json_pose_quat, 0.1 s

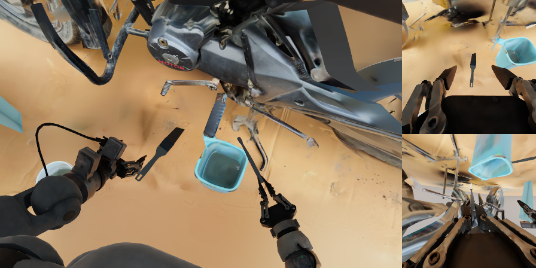R 360 -59 265, 72 63 -29, -68 72 -15, 10. L 320 290 239, 68 -12 -72, -18 -98 0, 79. Camera 113 10 1214, 31 12 -94, 37 -93 0
{"right": {"position": [0.360, -0.059, 0.265], "rotation": [0.572, -0.337, 0.729, 0.165], "gripper": 0.010}, "left": {"position": [0.320, 0.290, 0.239], "rotation": [0.033, 0.924, -0.082, 0.371], "gripper": 0.079}}

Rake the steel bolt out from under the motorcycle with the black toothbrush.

{"right": {"position": [0.392, -0.070, 0.237], "rotation": [0.595, -0.279, 0.751, 0.061], "gripper": 0.000}}
